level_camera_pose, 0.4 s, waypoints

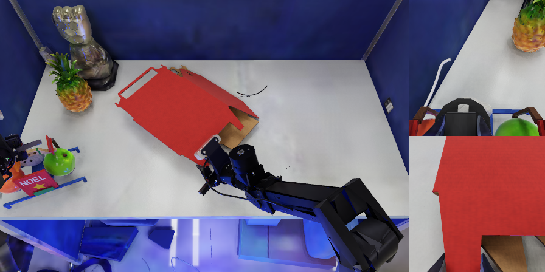R -2 787 389, -67 52 53, 63 1 78, 25. L -466 639 366, -32 62 72, 92 2 39, 24. Camera 846, 0 85 52, 100 0 0
R500697347433552553563501578025 L384660341468562572592502539024

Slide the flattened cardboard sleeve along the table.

R492695346453550573584500554001 L385659343472560575593499536000
